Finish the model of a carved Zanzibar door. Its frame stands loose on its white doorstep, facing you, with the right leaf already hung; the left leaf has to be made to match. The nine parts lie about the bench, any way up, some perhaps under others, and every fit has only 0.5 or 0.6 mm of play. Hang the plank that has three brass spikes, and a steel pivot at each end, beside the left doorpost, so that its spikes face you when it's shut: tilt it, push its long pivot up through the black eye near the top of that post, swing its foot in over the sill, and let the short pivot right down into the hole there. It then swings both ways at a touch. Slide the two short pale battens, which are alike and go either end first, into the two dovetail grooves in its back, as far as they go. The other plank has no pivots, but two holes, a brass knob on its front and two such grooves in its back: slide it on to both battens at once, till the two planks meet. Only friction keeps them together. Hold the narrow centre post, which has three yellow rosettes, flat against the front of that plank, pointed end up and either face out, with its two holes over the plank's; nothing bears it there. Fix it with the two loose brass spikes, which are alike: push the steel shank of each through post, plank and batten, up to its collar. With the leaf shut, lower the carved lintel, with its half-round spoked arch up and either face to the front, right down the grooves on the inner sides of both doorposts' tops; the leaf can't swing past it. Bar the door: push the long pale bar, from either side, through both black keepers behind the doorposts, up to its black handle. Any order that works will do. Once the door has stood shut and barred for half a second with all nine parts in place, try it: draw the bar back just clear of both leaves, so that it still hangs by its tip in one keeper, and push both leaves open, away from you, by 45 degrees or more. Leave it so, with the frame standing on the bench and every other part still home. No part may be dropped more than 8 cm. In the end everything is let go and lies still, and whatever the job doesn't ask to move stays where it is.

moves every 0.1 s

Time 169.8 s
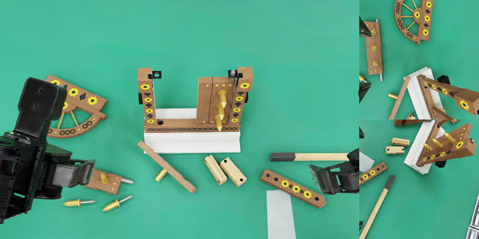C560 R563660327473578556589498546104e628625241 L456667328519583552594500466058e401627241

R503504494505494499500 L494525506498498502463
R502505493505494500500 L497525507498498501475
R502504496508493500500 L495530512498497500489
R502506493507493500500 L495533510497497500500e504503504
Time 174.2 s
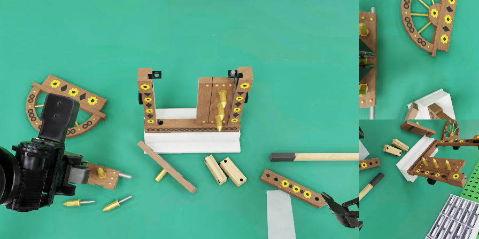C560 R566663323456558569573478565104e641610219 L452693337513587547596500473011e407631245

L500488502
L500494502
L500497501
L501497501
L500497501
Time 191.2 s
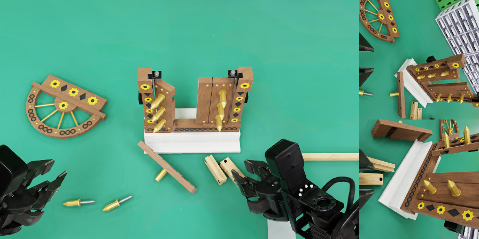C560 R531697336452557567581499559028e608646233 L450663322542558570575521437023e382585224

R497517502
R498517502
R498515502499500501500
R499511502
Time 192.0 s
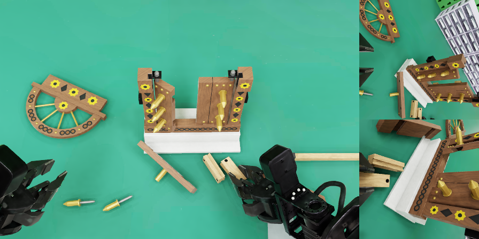C560 R529704338451557567581500559021e605647234 L450663322542558570575521437023e382585224

R500501500500500500480
R500501499500500500480
R500496499
R500491499
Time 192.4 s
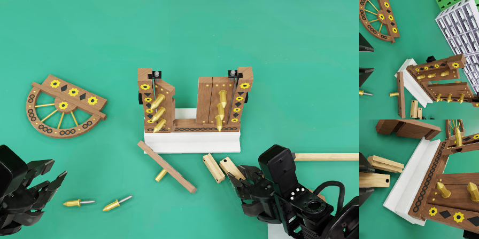C560 R529704337451557566581500559021e605647234 L450663322542558570575521437023e382585224

R502482501
R503475502
R503474503
R502479502
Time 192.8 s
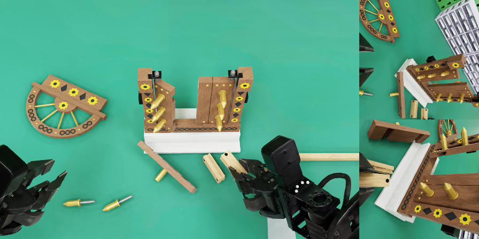C560 R529695337451557566581501559021e608646235 L450663322542558570575521437023e382585224

R503489501
R502496501
R503500501
R502500501
R502500501
R502500501
R502500501
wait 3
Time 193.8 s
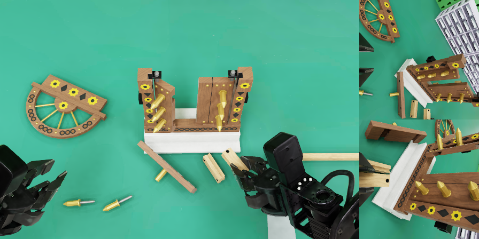C560 R529693338451557567581500559021e608645235 L450663322542558570575521437023e382585224

hold
R498497500502499498490
R495493500505497496490
R489487500510495494490
R486483501513494492490
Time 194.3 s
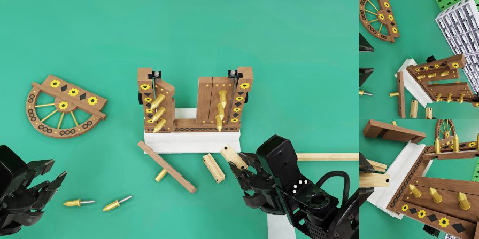C560 R528690338453553570578488561021e609645236 L450663322542558570575521437023e382585224

R483480499514494491490
R482478499515494490490
R481478499515493489490
R481479499514493489490
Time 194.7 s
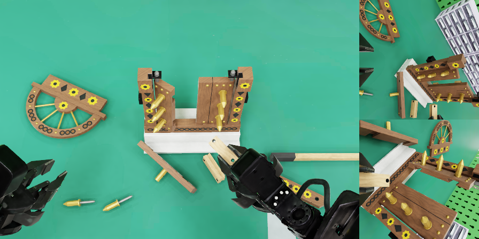C560 R522682339455545577569463562021e610643239 L450663322542558570575521437023e382585224

R482479500514494489490
R482479500515495488490
R482479499515495488490
R480479498514495488490
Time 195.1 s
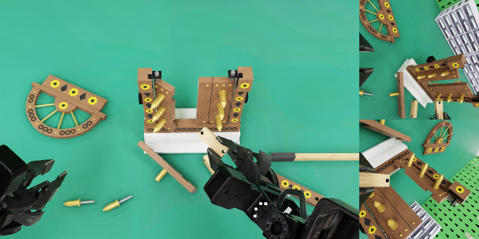C560 R517674339457535583557439555021e609642244 L450663322542558570575521437023e382585224

R480479499514496488490
R480479499514496488490
R484482501514497488490
R487485502514497487490
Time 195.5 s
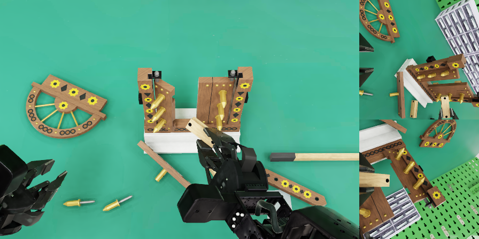C560 R512666340460525588542419542021e606640250 L450663322542558570575521437023e382585224

R492490504513497487490
R496493505513498487490
R499495506514499486490e494497510
R498496506514499486490
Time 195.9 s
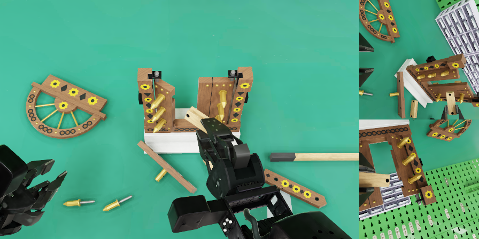C560 R512662343463513592524406524021e604638255 L450663322542558570575521437023e382585224

R498499506512499486490
R498497506512500485490
R496496507511500487490
R493497507510500489490
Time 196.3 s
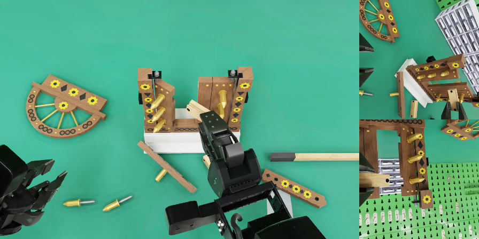C560 R512661346465504594505400506021e601636260 L450663322542558570575521437023e382585224

R492498507506500493490
R490499505503500497490
R491498504502500498490
R493499503
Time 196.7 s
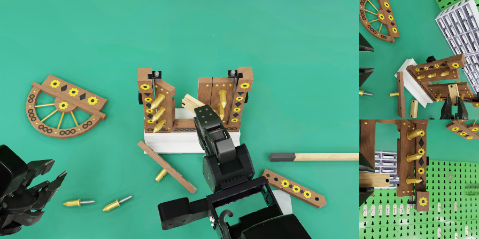C560 R510661349466502594500400502021e597636263 L450663322542558570575521437023e382585224

R492500503
R492500503
R492500501
R495500500
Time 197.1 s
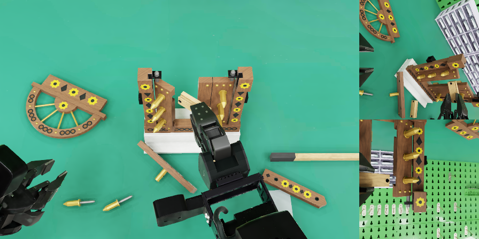C560 R508661350466501594499400501021e595636263 L450663322542558570575521437023e382585224

R496500500
R497500499
R497500499
R497500499
R497500499
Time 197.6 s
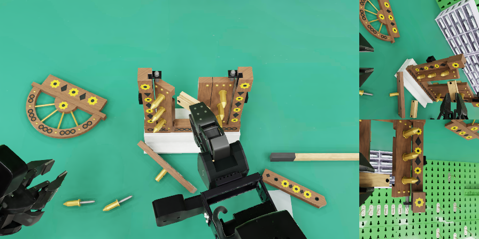C560 R507661350466502594499400501021e595636264 L450663322542558570575521437023e382585224

hold
hold
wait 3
R499500501500499499490
R499501501
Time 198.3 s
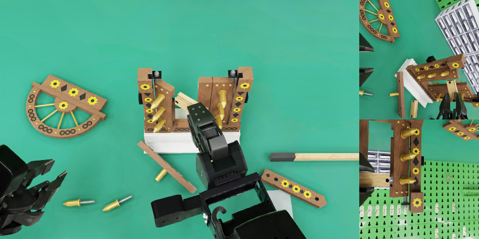C560 R507661350465502594499400502021e595636264 L450663322542558570575521437023e382585224

R500500501500499499490
hold
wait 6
R499500501
R498500502
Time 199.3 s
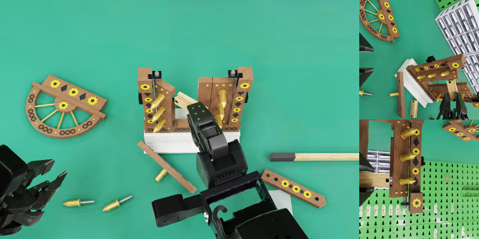C560 R507661350464502593498400502021e595635264 L450663322542558570575521437023e382585224

R497500502
R496500502
R496500501
R497499501
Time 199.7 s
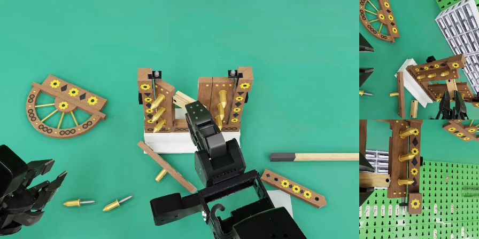C560 R506661351464502593498400502021e594635264 L450663322542558570575521437023e382585224

R497499501
R498500501
hold
R499502501
